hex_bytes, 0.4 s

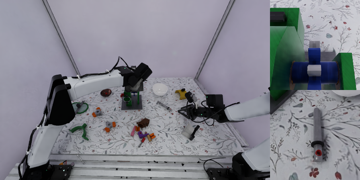R 287 538 398, -67 53 52, 72 27 65, 44. L -14 418 494, -2 71 71, 100 -1 4, 10. Camera 598, -1 67 74, 100 2 0

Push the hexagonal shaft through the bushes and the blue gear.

80080080080080080086F80780280082180A7F4FFF
